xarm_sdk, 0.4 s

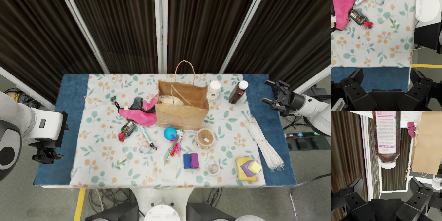R 591 -475 155, 36 92 12, -93 36 1, 85. L 329 307 302, 0 0 -100, -100 0 0, 85. Camera 200 -37 872, 38 1 -92, 0 -100 -2
right.set_servo_cartesian([591.2, -475.3, 155.3, 3.2, 82.9, 71.8])
right.set_gripper_position(849)
left.set_servo_cartesian([328.9, 307.5, 301.9, 179.9, -0.2, -89.9])
left.set_gripper_position(848)

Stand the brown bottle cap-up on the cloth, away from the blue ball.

finish()
